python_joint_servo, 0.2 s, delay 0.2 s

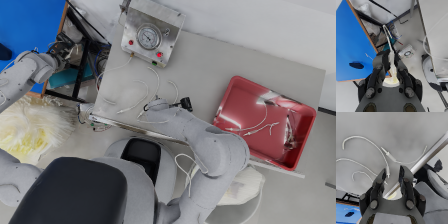R joints 40 -83 -55 -110 166 26 -39, 341 -117 98, 8 -14 -99, -86 -51 0, 36. L joints 13 -15 -11 -102 23 4 -61, 472 420 168, 43 11 -90, -39 -87 -30, 9. Camera 289 -120 1092, 6 1 -100, 25 -97 0
right.servo_j([0.699, -1.447, -0.964, -1.912, 2.899, 0.453, -0.676])
right.gripper.move(0.036)
left.servo_j([0.223, -0.259, -0.195, -1.787, 0.400, 0.076, -1.067])
left.gripper.move(0.009)

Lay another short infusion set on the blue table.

right.servo_j([0.479, -1.562, -0.859, -1.747, 2.926, 0.404, -0.788])
left.servo_j([0.300, -0.207, -0.248, -1.504, 0.467, -0.095, -0.921])
left.gripper.move(0.000)
